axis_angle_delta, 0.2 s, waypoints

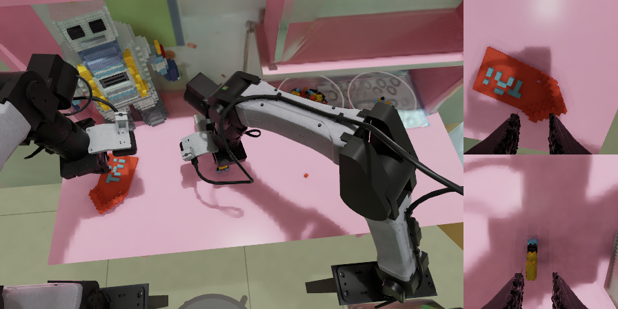R 298 21 58, -3 14 -99, 98 21 0, 23. L 261 261 159, 2 -13 -99, -98 -19 1, 24. Camera 2 24 704, 43 -4 -90, -9 -100 0

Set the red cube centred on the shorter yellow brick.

right position: -1.6 -6.2 2.8; rotation: -0.04 0.05 -1.00 15.8; gripper: 2.4
left position: 0.0 0.0 0.0; rotation: 0.87 -0.03 0.50 0.8; gripper: 2.4
